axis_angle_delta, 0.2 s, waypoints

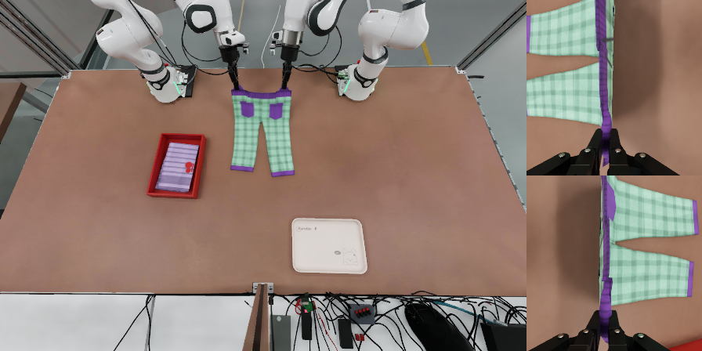R 93 -117 159, 47 13 -87, 88 2 47, 12. L 84 110 152, 45 -11 -89, -89 -1 -45, 11. Camera 825 23 939, -33 -1 -94, 0 100 -2

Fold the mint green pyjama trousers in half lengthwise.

right position: -3.1 0.7 -3.8; rotation: 0.68 -0.66 0.32 1.5; gripper: 0.0
left position: -2.2 -0.3 -3.2; rotation: -0.32 -0.93 -0.18 2.7; gripper: 0.0
